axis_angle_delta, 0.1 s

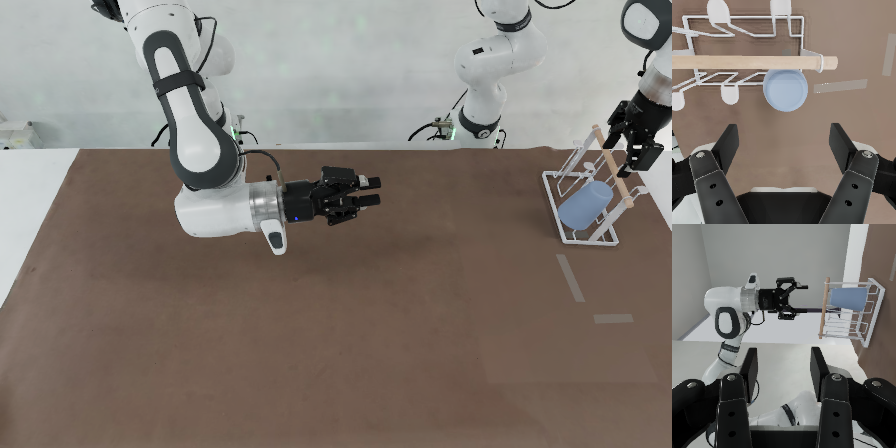R 537 36 295, -11 99 6, -1 6 -100, 44. L 419 547 248, 2 0 -100, 100 -6 2, 81. Camera 1051 -49 891, -59 2 -80, 2 100 1

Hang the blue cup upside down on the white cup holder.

right position: 0.0 0.0 0.0; rotation: -0.69 0.65 -0.32 0.2; gripper: 4.4
left position: 0.2 -0.2 0.0; rotation: 0.05 0.79 0.62 1.8; gripper: 8.1
